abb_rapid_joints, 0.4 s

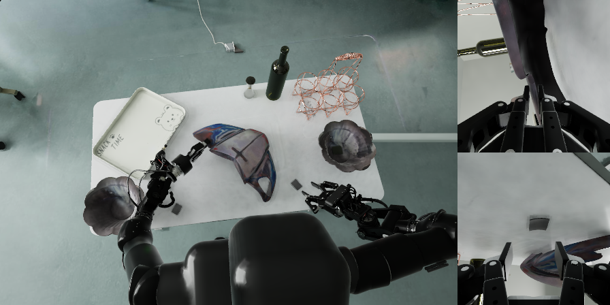R joints 34 -66 -14 106 -121 -21 -12, 259 -269 57, 58 45 -68, -62 78 -1, 50. L joints -28 11 -45 -40 70 -26 -34, 477 119 76, 67 -71 -19, -3 23 -97, 14. Camera 74 49 1166, 31 -1 -95, -8 -100 -1
T_ROB_R: MoveAbsJ [34.3,-65.8,-13.9,105.9,-120.9,-20.7,-11.7], vmax, fine, tool0;
T_ROB_R: g_MoveTo 50.1;
T_ROB_L: MoveAbsJ [-27.9,10.7,-45.2,-39.7,70.0,-25.8,-34.1], vmax, fine, tool0;
T_ROB_L: g_MoveTo 14.5;

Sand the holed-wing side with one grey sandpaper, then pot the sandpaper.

T_ROB_R: MoveAbsJ [29.4,-60.9,-14.3,102.7,-123.1,-26.8,-17.4], vmax, fine, tool0;
T_ROB_R: g_MoveTo 51.0;
T_ROB_L: MoveAbsJ [-27.6,10.7,-44.6,-39.6,70.5,-25.7,-33.3], vmax, fine, tool0;
T_ROB_L: g_MoveTo 0.0;
